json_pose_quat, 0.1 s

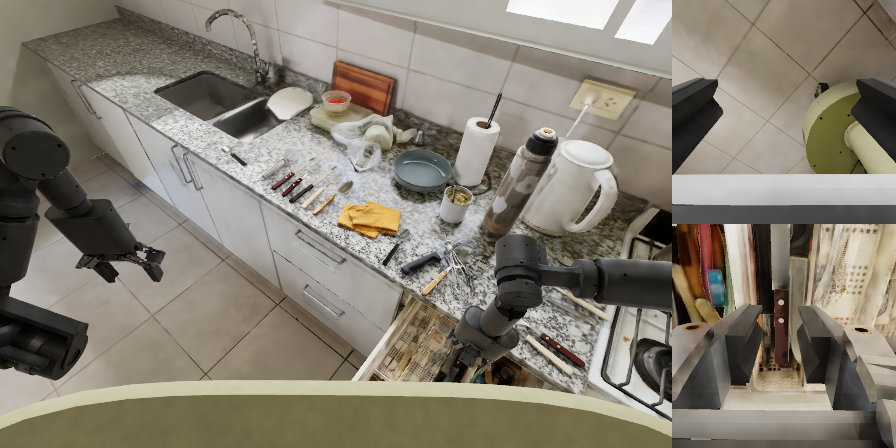R 387 -297 -71, 9 -8 -99, 63 78 -1, 24. L 466 411 124, -2 -1 -100, 2 -100 1, 78. Base. Camera 117 -1 688, 66 1 -75, 1 -100 0
{"right": {"position": [0.387, -0.297, -0.071], "rotation": [0.058, 0.332, 0.941, -0.024], "gripper": 0.024}, "left": {"position": [0.466, 0.411, 0.124], "rotation": [0.005, 1.000, 0.012, -0.011], "gripper": 0.078}, "base": [0.000, 0.000, 0.000]}

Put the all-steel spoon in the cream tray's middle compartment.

{"right": {"position": [0.385, -0.296, -0.022], "rotation": [0.048, 0.358, 0.932, -0.029], "gripper": 0.026}}
